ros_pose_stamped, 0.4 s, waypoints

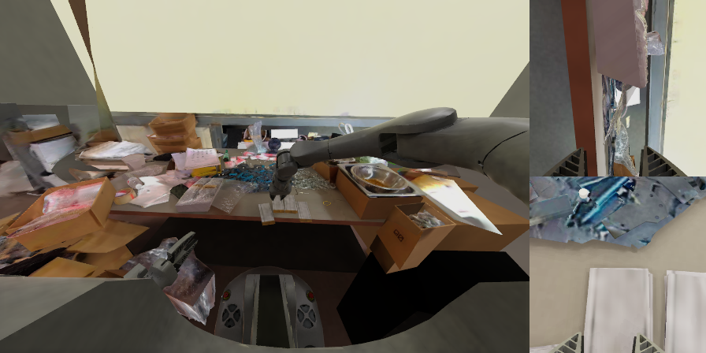R 409 -43 45, 48 3 -88, 6 -100 0, 35. L 160 323 30, 94 -33 0, 0 0 100, 38. Base. Camera -236 23 564, 86 0 -51, 0 -100 0
right_pose: {position: {x: 0.4088, y: -0.0434, z: 0.0451}, orientation: {x: -0.969, y: -0.027, z: -0.247, w: 0.008}}
right_gripper: {position: 0.0349}
left_pose: {position: {x: 0.1596, y: 0.3226, z: 0.0297}, orientation: {x: 0.576, y: 0.408, z: 0.411, w: 0.577}}
left_gripper: {position: 0.0381}
base: {forward: 0.0000, left: 0.0000, turn_left: 0.000}

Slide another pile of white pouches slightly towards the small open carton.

right_pose: {position: {x: 0.4083, y: -0.0540, z: 0.0459}, orientation: {x: -0.972, y: -0.019, z: -0.235, w: 0.005}}
right_gripper: {position: 0.0362}
left_pose: {position: {x: 0.1596, y: 0.3226, z: 0.0296}, orientation: {x: 0.577, y: 0.408, z: 0.410, w: 0.577}}
left_gripper: {position: 0.0395}
base: {forward: -0.0002, left: 0.0001, turn_left: 0.000}
